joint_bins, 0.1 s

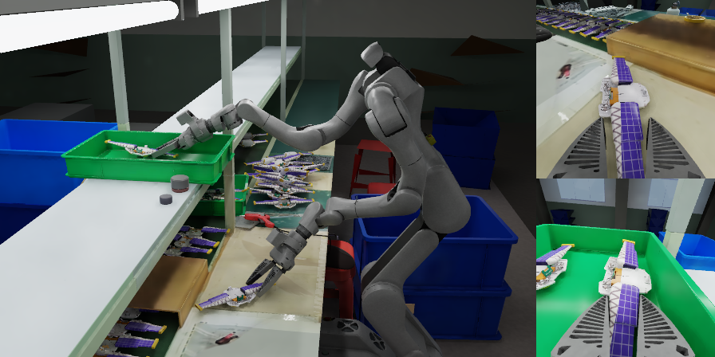R joints -15 6 -5 -87 -2 -60 -6, 835 -152 390, 89 1 -46, 4 -100 5, 49. L joints 80 -11 19 -100 -12 11 51, 386 201 28, 60 45 -66, 58 -81 -2, 72. Camera 104 1778 1013, 14 -93 -34, -99 -15 0

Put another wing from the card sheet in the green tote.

128 128 128 128 128 128 128 16 128 128 128 128 128 128 128 157
